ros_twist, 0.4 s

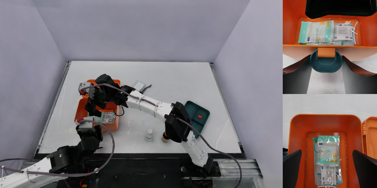R 283 249 167, 2 87 -49, 100 -1 2, 86. L 186 232 106, 94 0 -33, 1 -100 2, 49. Camera -96 9 839, 56 -2 -83, -2 -100 2

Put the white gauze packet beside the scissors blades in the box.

right_twist: {linear: {x: 0.091, y: -0.089, z: 0.042}, angular: {x: -0.11, y: -0.04, z: -0.24}}
right_gripper: {position: 0.086}
left_twist: {linear: {x: 0.000, y: 0.000, z: 0.000}, angular: {x: 0.00, y: 0.00, z: 0.00}}
left_gripper: {position: 0.005}
